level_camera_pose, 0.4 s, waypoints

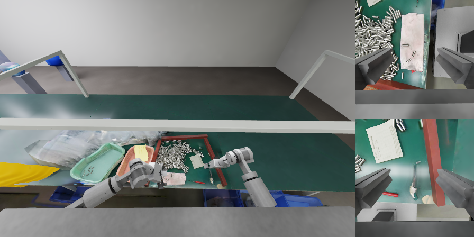R 248 863 381, 0 96 30, 100 0 1, 74. L -85 848 306, 31 93 17, 3 17 -99, 74. Base. Camera 966, 0 70 72, 100 1 0
R562716345500596530600500501074 L479712327531593517503517401074 B500500500

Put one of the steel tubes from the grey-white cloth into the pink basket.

R562715345499596529600500501074 B519495499
